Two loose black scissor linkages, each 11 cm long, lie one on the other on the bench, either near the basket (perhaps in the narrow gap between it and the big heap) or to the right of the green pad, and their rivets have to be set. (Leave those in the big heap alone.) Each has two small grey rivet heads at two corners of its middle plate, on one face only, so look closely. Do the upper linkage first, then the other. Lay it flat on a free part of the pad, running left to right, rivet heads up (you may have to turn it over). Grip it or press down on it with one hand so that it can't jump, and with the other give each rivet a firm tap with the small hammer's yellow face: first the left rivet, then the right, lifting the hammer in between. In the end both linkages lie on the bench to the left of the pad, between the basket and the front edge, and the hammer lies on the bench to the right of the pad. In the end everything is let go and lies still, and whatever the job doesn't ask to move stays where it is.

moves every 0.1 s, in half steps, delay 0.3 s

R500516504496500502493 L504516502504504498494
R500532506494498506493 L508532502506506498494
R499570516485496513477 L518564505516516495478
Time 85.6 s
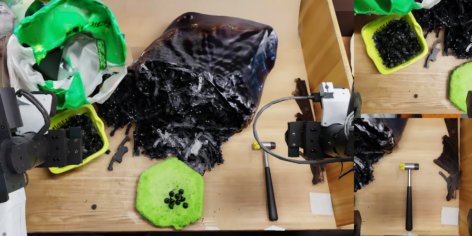C565 R574651313499589545600500503098 L442647309500588548600499503098

R497598524481494519480 L526584503524522493481
R496622528477492525468 L534608500528530492471
R493632528474492529476 L540620500531534490479
R491634528476492531472 L542626502530538492475
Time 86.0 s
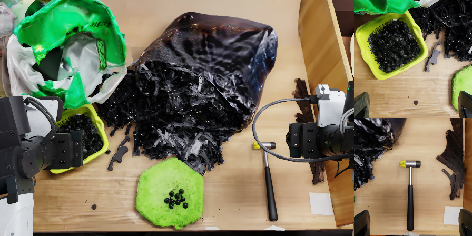C565 R574658315496591541600503502078 L443657311502586552600498500079

R489634527478492533483 L546626500530540492484
R489632525478492533488 L546624502530540494488
R487630525480494535495 L546624500530540494495
R487616521484494531500 L540612498526534495500
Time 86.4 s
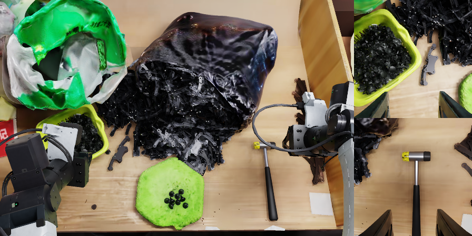C565 R575678319485595528599515502041 L447676312511576563599496487047

R487602517489496527500 L534602494520530495500
R487568511495496518500 L526574493512522497500
R490544505499496512500 L519548491504514496500
R492518502504496508500 L510516497504510498500
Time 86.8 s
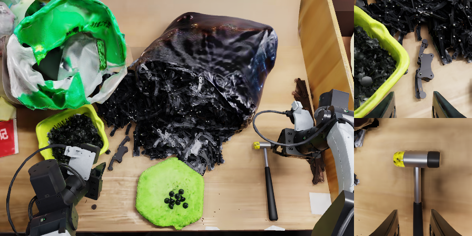C565 R575704323469594513595532499030 L453700314525562574595499468035

R494508502504498506500 L506502500506506498500
R494504502502498506500 L504496502506506500500
R496502502 L502496500
R496502502
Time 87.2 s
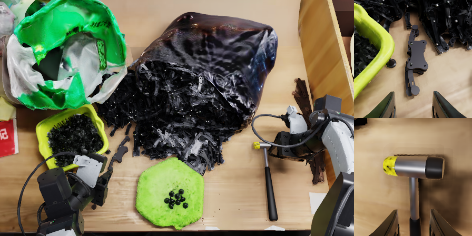C565 R574711324464593511593536499030 L455709313531561573593498463035

R496502502
R496504502 L502496500
R498502502
R498502502
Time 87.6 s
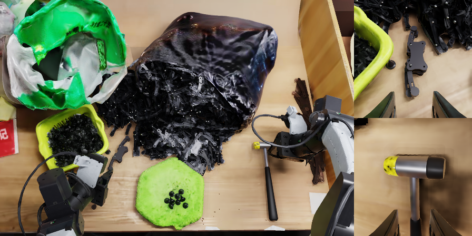C565 R574711324464593512593537499030 L455709313531560574592499462035

hold
hold
hold
hold
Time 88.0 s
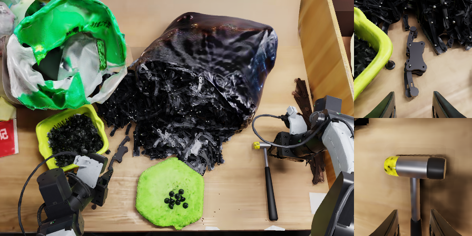C565 R574711324463592512593537499030 L455709313532560574592499461035

hold
hold
hold
hold
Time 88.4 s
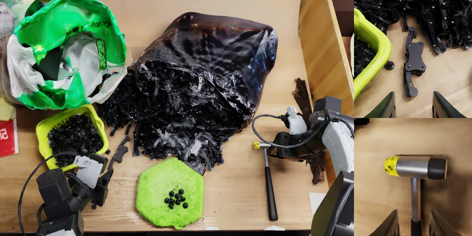C565 R573711324462592512593538499030 L456709312533559574592499460035

R498510502 L502504506
R496518502 L503510510
R490534499 L507524514
R482546495 L511538515494496498500
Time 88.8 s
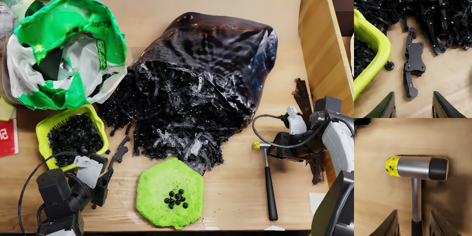C565 R573711324462592512592538500030 L455708313533559574592499460035

R482542493 L511544511492496498500
R480532493 L508546506490494497500
R484516495 L504538502492494500500
R488508497 L502528500492494500500
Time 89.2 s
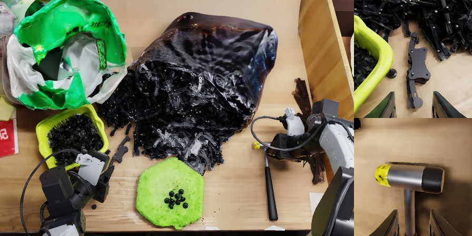C565 R573716325462592514593538501030 L456711316533556576591501459035

R488506497 L500518498494496500500
R488506497 L500512500496496500500
R488504497 L500508500
R490504495 L500508500494496500500
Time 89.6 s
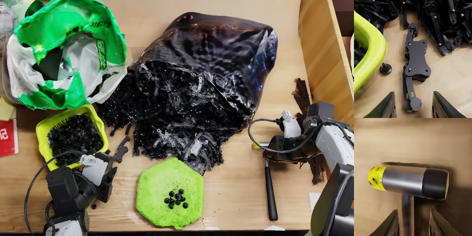C565 R572719325462592513592538501030 L457715316533558575592500460035

R490504495 L500508500494496500500
R490504495 L500508500496496500500
R490504495 L500508500496496500500
R490504495 L500508500494496500500
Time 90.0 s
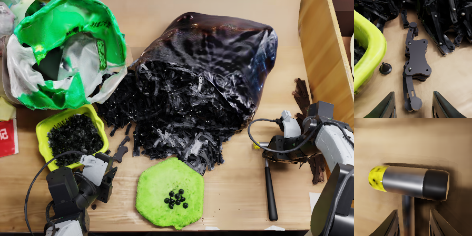C565 R572719325462592513592538501030 L457716316533557575592500460035

R492504498 L500508500494496500500
R496502500 L500508500494496500500
L500508500494496500500
L500506500496496500500
L500506500496496500500
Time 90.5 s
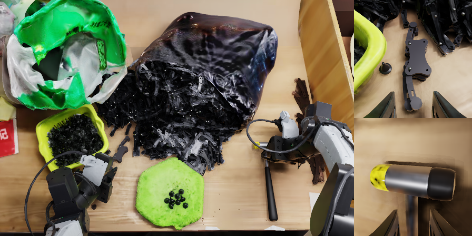C565 R571719325462592512592538500030 L457716316533557575592500460035

L500508500494496500500
L500508500494496500500
L500508500496496500500
L500506500496496500500
L500508500494496500500
L500508500494496500500
L500506500496496500500
L500508500494496500500
L500508500494496500500
L500508500496496500500
L500508500494496500500
L500508500494496500500
R496504500500500498490 L500510500496496500500
R494506500500500498490 L500512500494496500500
R494508498500500500489 L500512500494496500500
R498506500500500500493 L500510500496496500500
R500504500500500500483 L500508502496496500478
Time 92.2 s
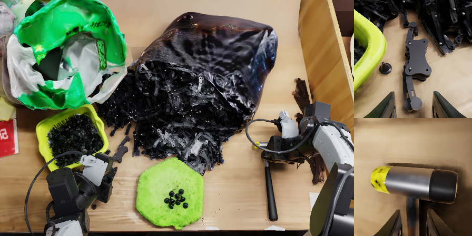C565 R571720325462592512592538500023 L457716316533557575592500460035

R500502500500500500486 L500508500496496500478
R500500500500500498491 L500508500494496500490
R502502500500500500491 L500508500494496500500
R502500500500500500491 L500508500496496500500
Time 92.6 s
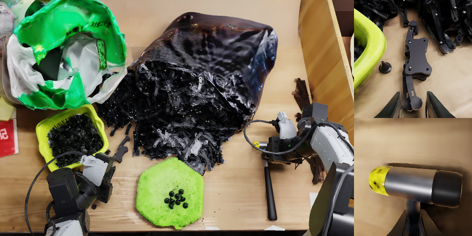C565 R570721325462592512592538500011 L457716316533557575592500460019

R500500500 L500508500
R502500500 L500508500494496500486
R502500500 L500508500494496500487
L500508500496496500492
L500508500496496500492
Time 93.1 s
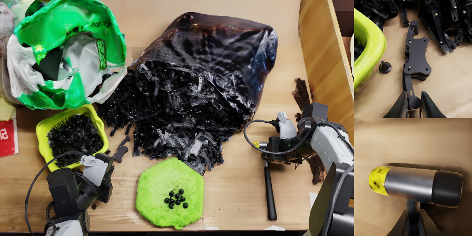C565 R570721325462592512592538500011 L457716316533557575592500460012

L500508500494496500492
L500508500494496500492
L500506500494496500492
R500490500 L500496502494496500492
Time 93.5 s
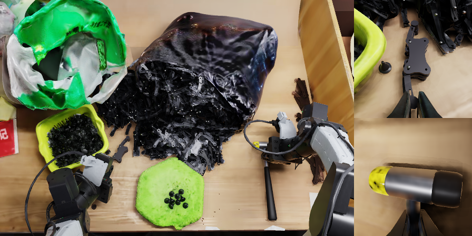C565 R570721325462592512592538500011 L457716316533557575592500460010

R502480502 L500484504496496500492
R502452508 L502454508496498502492
R503424514 L501428516498500502492
R498402530515492491490 L517406523500518508492
R492388538525484481490 L531396528503534514492
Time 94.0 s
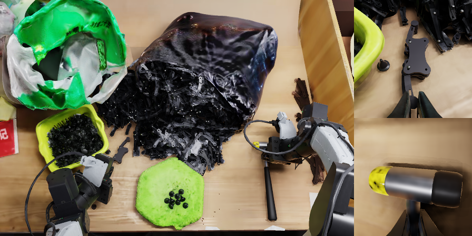C565 R570720324461592510592539499011 L457716315533559573592498460010

R465388524538462468490 L557410517503562516492
R447390515549444455490 L576426506505582516492
R432402502557430445490 L590450495509598511492
R427420488557426439490 L597468487514606505492
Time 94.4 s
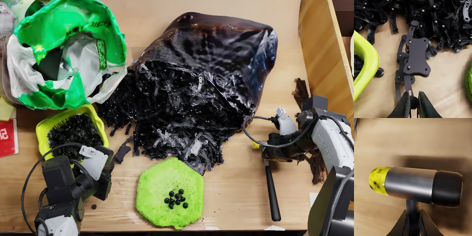C565 R567712323464593506593536503011 L460706315539566564588494452010

R427436476557426437490 L597486481520608495492
R429442478562428435490 L597498479525608485492
R431442478566434435490 L583518482527592479492
R431442480569438438490 L571534488527576477492
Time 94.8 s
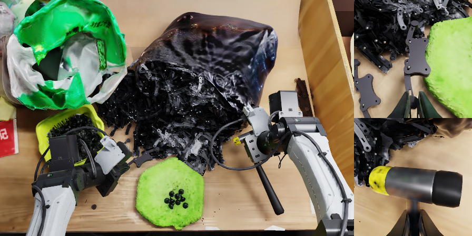C565 R552700323482596522589507544011 L473702312561570535557491418010

R433442482573444442490 L546536494523550483492
R433442484577450444490 L532532500519530487492
R429444484581456448490 L520518507515516491492
R425444484585462452490 L514518497504510496492
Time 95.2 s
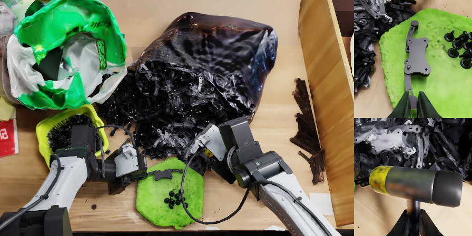C565 R534696318492587548560466572011 L484709307577563508516492402010

R427454482582470458490 L513514491498506498492
R429460480582476464490 L511512491498506500492
R453484487566488469490 L509512490496504500492
R476514491548498469490 L509510490496504502492
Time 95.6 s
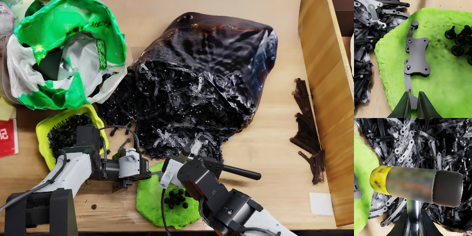C565 R514693313484562577527428564011 L486711309581559507508500400010

R506520500529506474490 L509510490494504502492
R516512503517508481490 L509510490494504502492
R518492507513510489490 L509510490494504502492
R512480507510510497490 L509510490494504502492
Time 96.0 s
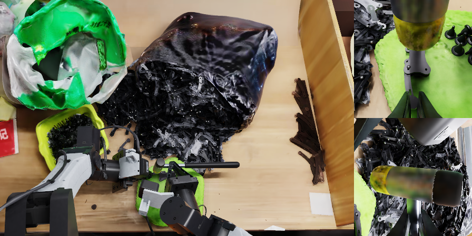C565 R501694310476536590513409540011 L486712309581558507508501400010

R510476507510508501490 L509510490494504502492
R508474506510508501490 L509510490494504502492
R508476506508508500490 L506510492496504502492
R508476506508508500490 L502508494
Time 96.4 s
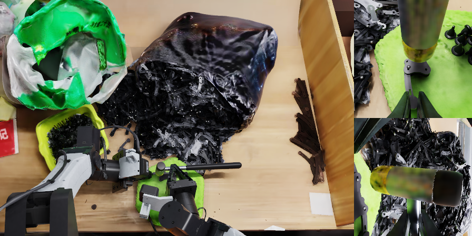C565 R502697310479535591506407537011 L486712309581558507508501400010

R508476506508508502490 L498508496
R508476506508508502490 L498508496
R506476506508506502490 L498508498
R508476506508506502490 L498508498
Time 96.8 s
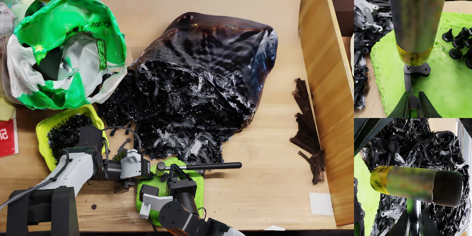C565 R502697310479535591506407537011 L487712308582557506507500400010

R508476506508506502490 L498508496
R508476504508508502490 L498508496
R506476506508508502490 L498508498
R506476506508508502490 L498508496
R506476506508508502490 L498508498
R506474506508506502490 L498508496
R506474506508506502490 L498508496
R506474506508506502490 L498508496
R506474506508506504490 L498508496
R506474506508506504490 L498508496
R506476504506506504490 L498508498
R506476504506506502490 L498506498
R506476504506506504490 L498506498
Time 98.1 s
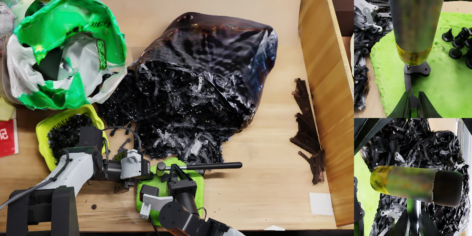C565 R502697310479534592505407536011 L487712308582557505506500400010

R506476504506506504490 L498506498
R504476504506506504490 L498506498
R509452513509508511490 L496506498
R513426519513512519490 L496506498
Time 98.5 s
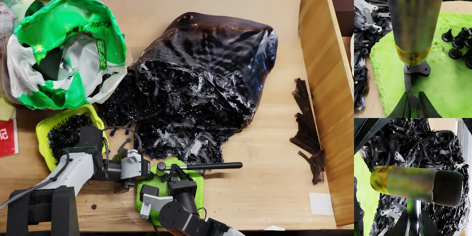C565 R502697310480534592505407536011 L487712308582557505506500400010

R513428519513510519490 L496506498
R509436517513510517490 L498506500
R505504514502508496490 L498506498
R503562514491508477490 L498504500
R509604511484508465490 L498504500
R516610507484506463490 L498504500
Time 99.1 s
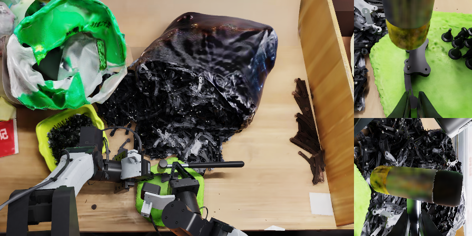C565 R503694310479532592509406534011 L487712308582557505506501400010

R503456512509506511490 L498504500
R504354506522502539490 L498504500
R542366500522506537490 L498504500
R574400504520514533490 L498504500
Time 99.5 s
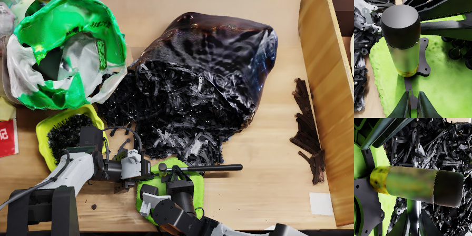C565 R503705312487539591499408539011 L487712308582557505506500400010

R572472502508514508490 L498504500
R542496502502508500490 L498504500
R514534505493504486490 L498504500
R508582504484504471490 L498504500
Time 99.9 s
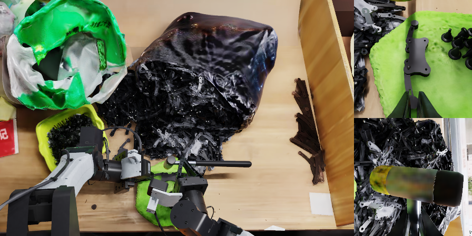C565 R510691311484529594514406531011 L487712308582557505506500400010

R514620501476504459490 L498504500
R520622497476504459490 L498504500
R508470504508504508490 L498504500
R502364502524498541490 L496504500
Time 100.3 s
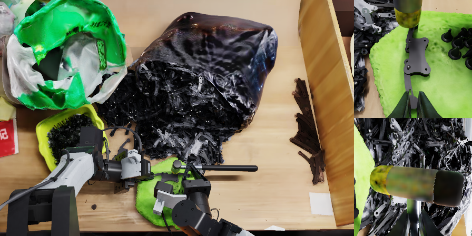C565 R513701311489537592502407538011 L487712308582557505506500400010

R511368513526504537490 L498494502
R510390537526514531490 L498484506
R521452547514522507490 L495460516500496504492
R527462556512526501490 L491436528504494502492
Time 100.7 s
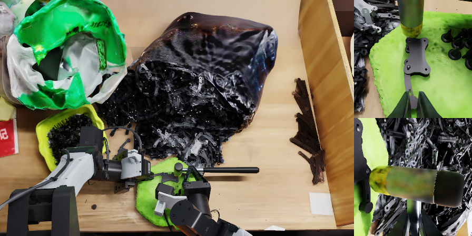C565 R513698311489535593506407535011 L487712308582557505506500400010

R516454545514522503490 L467420524510482501492
R508454530514516505490 L445404519516468497492
R503460518510510505490 L410406501516450495492
R503462516510508507490 L389420480512438493492
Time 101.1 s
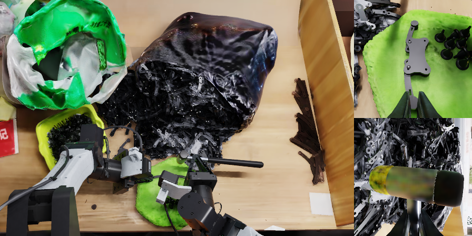C565 R516693316494529596514405529011 L486710307579561500506493400010

R501462516510508507490 L378446463509434490492
R501462514510508507490 L376460461511434491492
R501464514508508506490 L376476459512434493492
R501464514508508506490 L376482459518436495492
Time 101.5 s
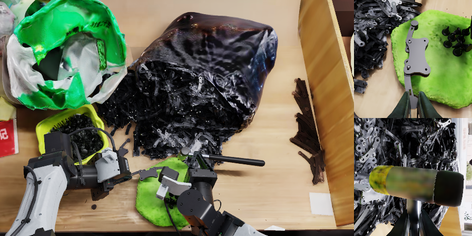C565 R517692317496527596514405528011 L471699304575562523532497405010

R501464514508508506490 L376490459520438499492
R499462514508508506490 L374496461522440501492
R499462516510508507490 L374506461520442503492
R499460516510508509490 L376518461518442503492
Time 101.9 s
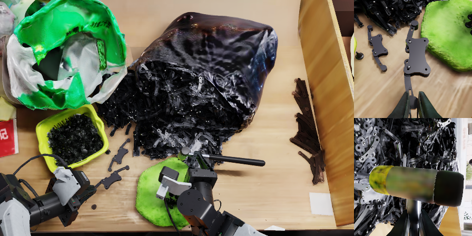C565 R517692317497527596514405528011 L448699295561562549567493426010

R499462514510508509490 L378530461518444503492
R499462514510508509490 L378536463516446505492
R499462514510508509490 L397540470516456503492
R499462514508506508490 L417540480514462501492
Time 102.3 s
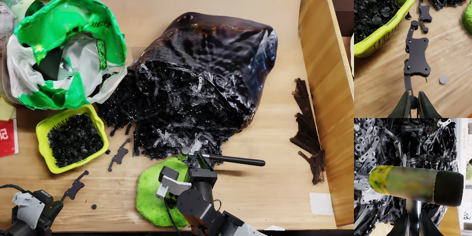C565 R517692317497527596513405528011 L427704287540561569588495453010

R499464514508506506490 L448534491514474501492
R499462514508506506490 L472524498514482499492
R499462514508506508490 L486510503514486497492
R499462514510506509490 L486500505514488499492
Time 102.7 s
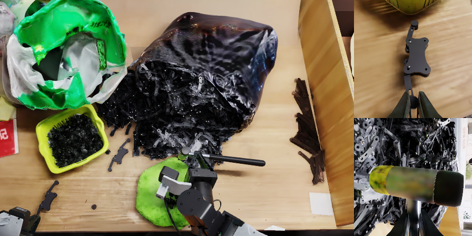C565 R517692317497527596513405527011 L411715281523561576596499472010

R499460514510506509490 L486496503510490501492
R499462514510506509490 L486494501508490500492
R499464514508506506490 L486492499506492500519
R499464514508506506490 L486492499506492500519
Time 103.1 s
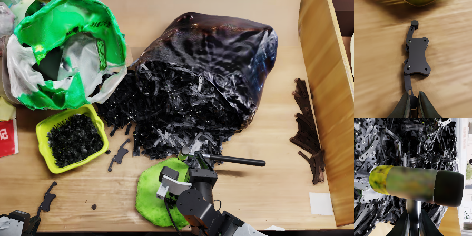C565 R517692317497527596513405528011 L410718281521558579597498475010

R499464514508506506490 L486492499506492500514
R499464514508506506490 L484486501508490502500
R499464514508506506490 L484484503510490503500
R499464514508506506490 L484482503510490503500
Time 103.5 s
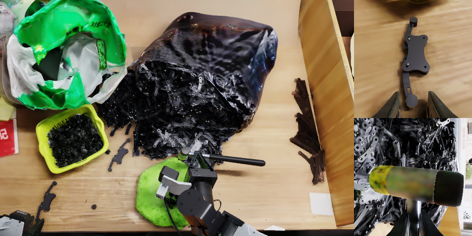C565 R517692317497527596514405527011 L410720281522559578597497475027

R499468512508506506490 L484482503510490503500
R504478506506506504490 L484482503510490503500
R504486504 L484472503510490503500
R502488502 L484460503512492503500
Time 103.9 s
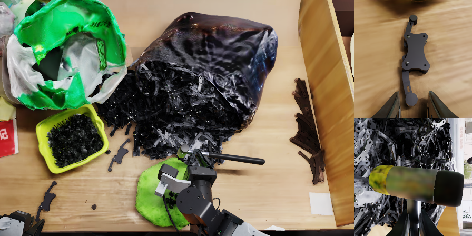C565 R516690319497526597515405526011 L410720280522559578597497475027

R502488502 L482432505512492505500
R500488502 L476404505512490509500
R500488502 L462400508513490517500
R500488502 L462412508513490517500
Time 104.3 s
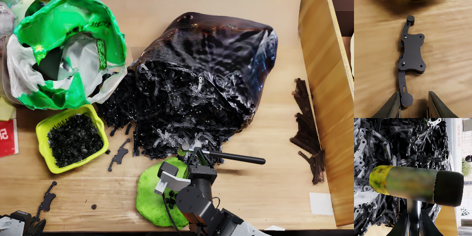C565 R517689319499525597516404525011 L412719280524559577597493475027

R500490502 L468440506511490513500
R500488502 L472454506511492511500
R500490502 L474462507512492509500
R500490502 L474466507512492509500
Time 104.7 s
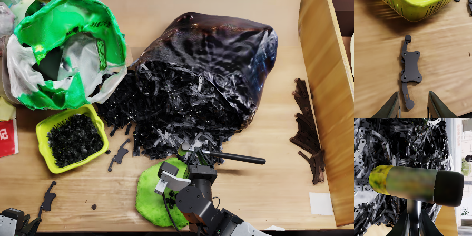C565 R517689319499525597516404525011 L412709280523559577597494475027

R500490502 L474468507511490511500
R500490502 L474468507512490509500
R500490502 L474468507512492509500
R500490502 L474468507511492511500
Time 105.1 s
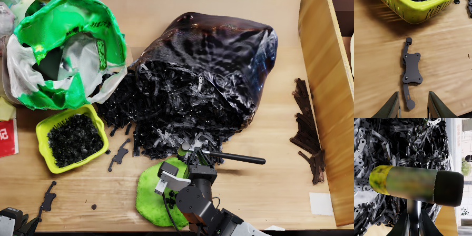C565 R517689319499525597516404524011 L411708280523559577597494476027

R500490502 L474468507511492511500
R500492500 L474468507511492511500
R500494500 L474468507511492511500
R500494500 L474468507511492511500
R500494500 L474468507511492511500
R500496500 L474468507511492511500
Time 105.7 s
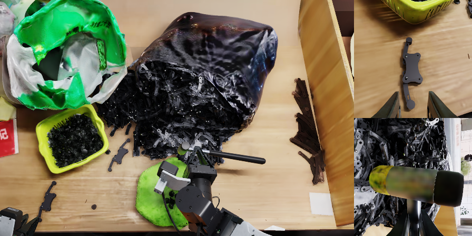C565 R517688319499524597516404524011 L411708280523559577597494476027

R500496500 L476470505512492509500
R500496500 L484476505510494505500
R500496500 L492484506508496502500
R500496500 L494490506506496500500
R500496500 L496490504506496500500
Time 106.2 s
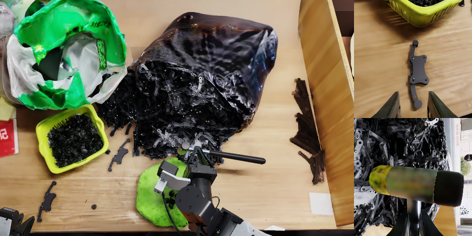C565 R517688319500524597516404524011 L409706280519558579597498477027

R500496500 L498490504506498500500
R500496500 L498492504
L496492504
L496492504
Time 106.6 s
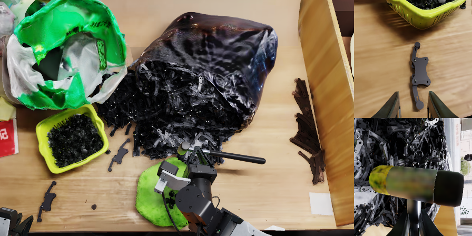C565 R517688319500524597516404524011 L409705280519558580598498478027

L496492504
L496492504
L496492504
L496494502
L498496502
hold
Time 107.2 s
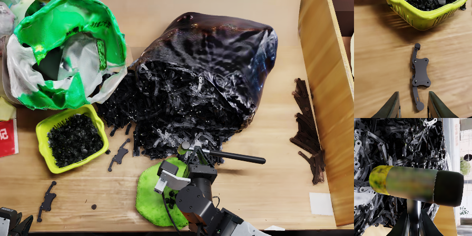C565 R517688319499524597517404523011 L409705281519557580598498478027

hold
hold
L512500509498502500500
L525500517494506500500
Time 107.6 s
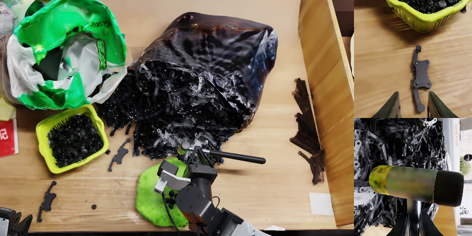C565 R517688319499524597517404523011 L408704281518556581598499479027

L558504537488512499500
L591514553482518497500
L617522562478518493506
L623528563477514489506
L627530563477510485500
